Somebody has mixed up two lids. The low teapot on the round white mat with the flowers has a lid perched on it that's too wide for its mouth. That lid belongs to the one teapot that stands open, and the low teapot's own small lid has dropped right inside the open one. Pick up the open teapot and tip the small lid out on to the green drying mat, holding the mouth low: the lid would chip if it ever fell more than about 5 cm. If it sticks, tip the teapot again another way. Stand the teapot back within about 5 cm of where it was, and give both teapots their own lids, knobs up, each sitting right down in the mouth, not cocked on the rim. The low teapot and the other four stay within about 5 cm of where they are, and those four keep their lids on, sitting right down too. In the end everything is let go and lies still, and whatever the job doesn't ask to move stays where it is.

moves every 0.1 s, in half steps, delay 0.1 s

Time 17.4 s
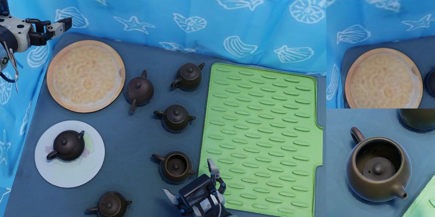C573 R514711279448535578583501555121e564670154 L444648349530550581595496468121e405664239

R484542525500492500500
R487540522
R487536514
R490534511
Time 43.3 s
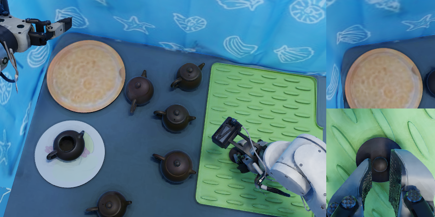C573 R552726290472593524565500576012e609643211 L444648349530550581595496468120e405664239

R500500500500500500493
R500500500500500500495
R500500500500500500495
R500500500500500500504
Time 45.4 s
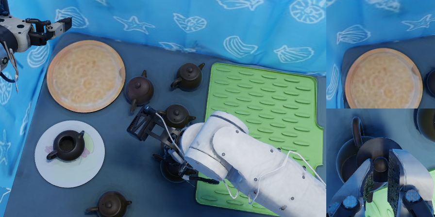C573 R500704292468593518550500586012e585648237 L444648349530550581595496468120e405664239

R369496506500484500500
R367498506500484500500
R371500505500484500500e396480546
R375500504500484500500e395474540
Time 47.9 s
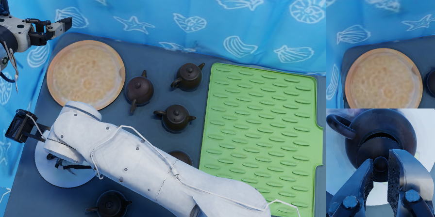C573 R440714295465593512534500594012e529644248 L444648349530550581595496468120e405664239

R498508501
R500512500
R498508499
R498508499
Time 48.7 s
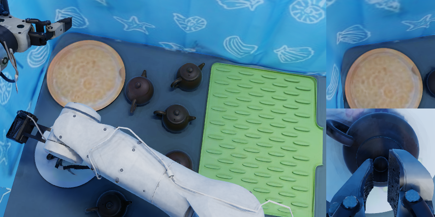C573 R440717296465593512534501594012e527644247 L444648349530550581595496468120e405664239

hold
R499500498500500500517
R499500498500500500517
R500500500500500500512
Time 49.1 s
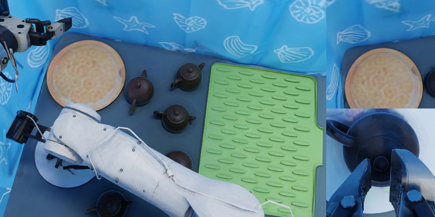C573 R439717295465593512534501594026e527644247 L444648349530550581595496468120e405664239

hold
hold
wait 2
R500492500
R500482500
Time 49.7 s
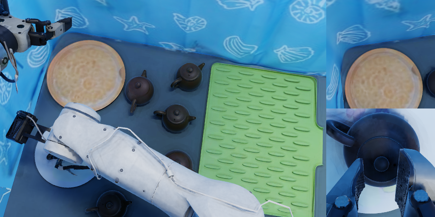C573 R440716295466593512534500594027e529644248 L444648349530550581595496468120e405664239

R502460499
R504444501501500504500
R508430500506500515532
R516424498508500523532
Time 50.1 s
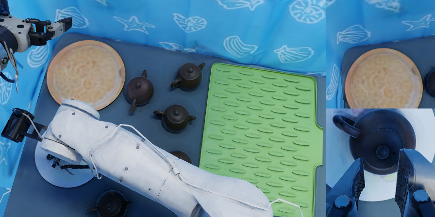C573 R440707295462591514534500594039e534644249 L444648349530550581595496468120e405664239

R519434495508500523538
R515444494507500519522
R509464496505500511518
R506476498502500508508
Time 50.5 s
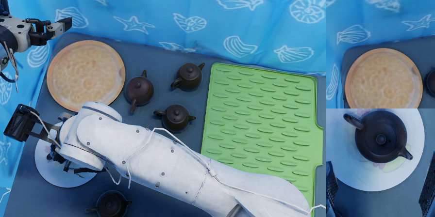C573 R444696294451585518534500594079e546646250 L444648349530550581595496468120e405664239

R502488499501500504505
R502496499
hold
hold
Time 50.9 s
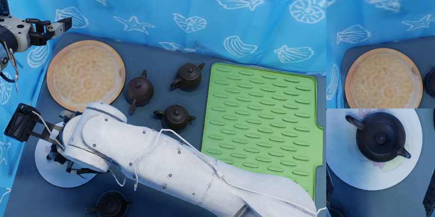C573 R444694294449584518534500594084e548646250 L444648349530550581595496468120e405664239

hold
hold
hold
hold
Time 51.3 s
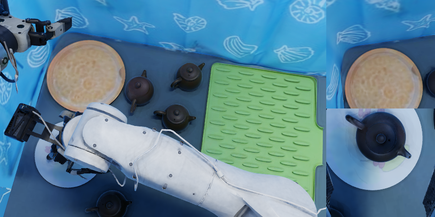C573 R444695294449584518534500594084e548646250 L444648349530550581595496468120e405664239

hold
hold
hold
hold
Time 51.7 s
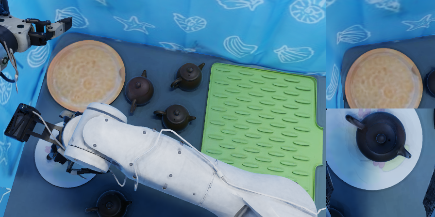C573 R444695294449584518534500594084e548646250 L444648349530550581595496468120e405664239

hold
hold
hold
hold
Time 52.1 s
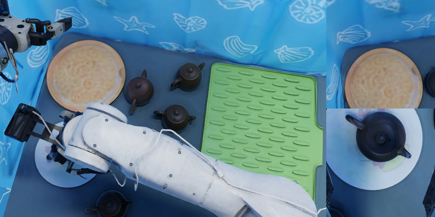C573 R444695294449584518534500594084e548646250 L444648349530550581595496468120e405664239

done
